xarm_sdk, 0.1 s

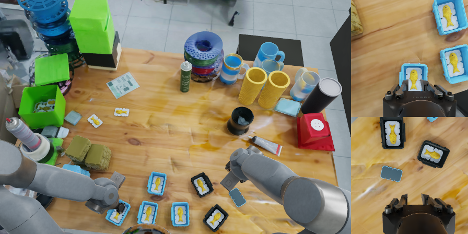R 401 -267 139, 20 -7 -98, 61 79 7, 34. L 228 196 52, 0 0 -100, -34 -94 0, 30. Camera 42 -43 1233, 48 3 -88, 10 -99 2
right.set_servo_cartesian([400.8, -267.3, 139.4, 176.2, 11.8, 141.7])
right.set_gripper_position(277)
left.set_servo_cartesian([228.2, 196.5, 52.1, 180.0, 0.0, -19.7])
left.set_gripper_position(250)

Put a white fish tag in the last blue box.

right.set_servo_cartesian([400.8, -267.1, 139.2, 176.2, 11.7, 141.7])
right.set_gripper_position(284)
left.set_servo_cartesian([228.8, 196.3, 61.1, 180.0, 0.1, -19.6])
left.set_gripper_position(284)
